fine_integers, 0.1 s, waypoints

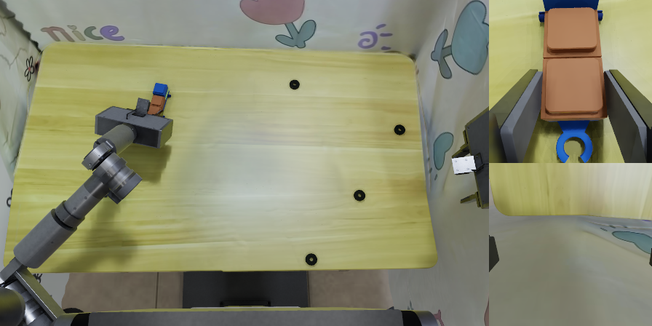R 310 -412 235, 1 1 -100, 100 1 1, 80. L 547 227 30, 65 -17 -74, -25 -97 0, 30. Camera 87 2 995, 32 0 -95, -1 -100 0
31009,-41212,23455,-22045,-22378,-224,8000,54682,22728,3037,28298,-3538,10871,3014

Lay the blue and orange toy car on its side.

31209,-41214,23455,-22045,-22378,-224,8000,54672,22719,3027,28332,-3566,10841,1765
